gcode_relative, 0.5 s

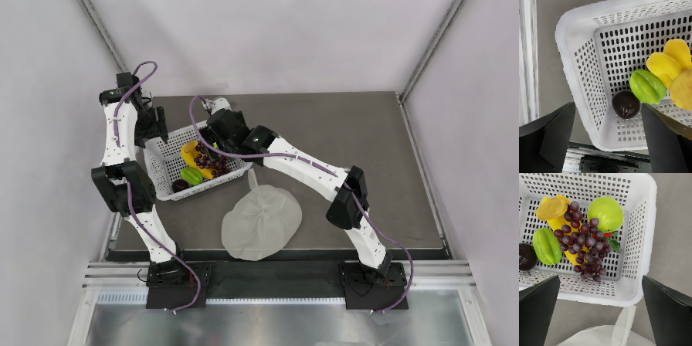R 356 151 238, 69 42 -58, 52 -86 0, 86. L 398 395 190, 31 8 -95, 22 -97 -1, 69. Camera -163 18 963, 49 3 -87, 0 -100 -3

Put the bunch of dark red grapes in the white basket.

T1 G91 G1 X-0.2 Y-0.5 Z-0.4 A0.0 B-0.4 C-0.1 S86.6
T2 G91 G1 X0.0 Y0.0 Z0.0 A0.0 B0.0 C0.0 S69.4
